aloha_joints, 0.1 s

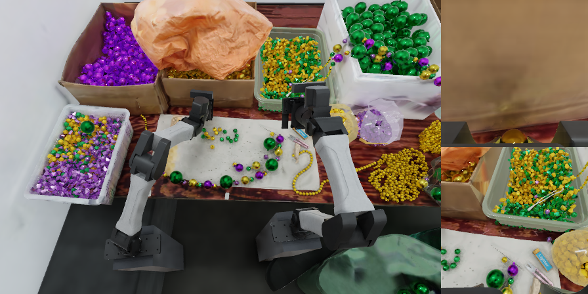R joints -1 71 71 -42 1 0, 331 -310 233, 75 -2 -66, -3 -100 1, 73. L joints -32 143 102 13 -16 -8, 570 -1 11, 87 -22 -45, -25 -97 0, 31. Camera -124 -19 958, 46 -3 -89, -10 -100 -2
[-0.558, 2.491, 1.778, 0.225, -0.272, -0.138, 0.42, -0.012, 1.238, 1.247, -0.731, 0.015, 0.008, 0.98]

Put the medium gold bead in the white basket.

[-0.559, 2.480, 1.774, 0.225, -0.275, -0.135, 0.00, -0.012, 1.238, 1.247, -0.731, 0.015, 0.008, 0.98]
